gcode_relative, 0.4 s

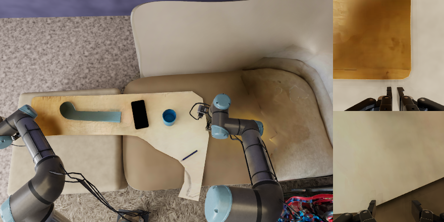R 591 -106 34, -8 2 -100, 98 -19 -8, 62. L 423 930 32, 1 -3 -100, -98 -20 -1, 12. Camera 243 96 1340, 29 3 -96, 11 -99 0

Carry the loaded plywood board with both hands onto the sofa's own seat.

T1 G91 G1 X-1.0 Y1.7 Z-4.3 A0.0 B0.0 C0.0 S61.6
T2 G91 G1 X0.4 Y-0.4 Z-4.5 A0.0 B0.0 C0.0 S0.3
